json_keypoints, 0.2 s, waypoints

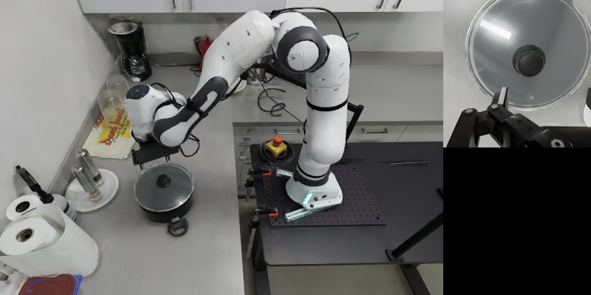R 588 -19 238, 4 -2 -100, 91 41 2, 88. Camera 349 607 1000, -1 -68 -73, -100 2 0
{"arm": {"points": [583.3, -16.0, 357.7, 538.5, -41.2, 236.6, 636.8, 3.3, 239.1]}}

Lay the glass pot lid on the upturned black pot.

{"arm": {"points": [580.7, -17.9, 351.7, 531.8, -40.0, 231.6, 630.2, 4.5, 231.9]}}
